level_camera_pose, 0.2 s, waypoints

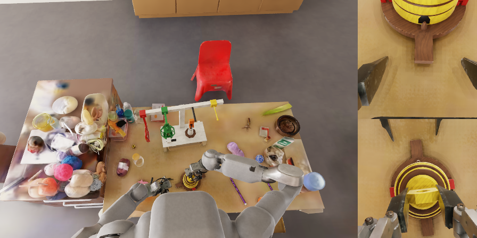R 62 1332 281, -31 94 -10, -32 -1 95, 36. L -36 1423 245, 66 71 24, 35 -1 -93, 87. Camera 1451, -1 89 46, 100 1 0
R516833320469594490468499595036 L491856311566571524535499407087

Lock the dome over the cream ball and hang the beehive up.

R516830321469594490468500595000 L486852311564573524534501406088
